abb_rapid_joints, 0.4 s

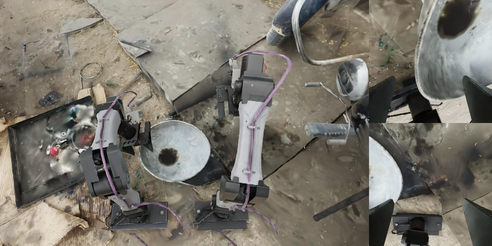R joints -11 86 109 -88 -5 -11, 274 -203 297, 43 1 -90, 3 -100 0, 87. L joints 11 94 70 -72 22 13, 232 148 105, -3 -39 -92, -1 -92 39, 86. Camera -111 -36 954, 48 1 -88, -3 -100 -2
T_ROB_R: MoveAbsJ [-10.5,86.1,109.1,-87.8,-4.9,-10.9], vmax, fine, tool0;
T_ROB_R: g_MoveTo 87.0;
T_ROB_L: MoveAbsJ [11.1,94.0,69.6,-71.9,22.1,13.5], vmax, fine, tool0;
T_ROB_L: g_MoveTo 86.0;

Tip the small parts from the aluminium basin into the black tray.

T_ROB_L: MoveAbsJ [15.4,85.3,77.8,-78.1,21.5,15.5], vmax, fine, tool0;
T_ROB_L: g_MoveTo 86.9;
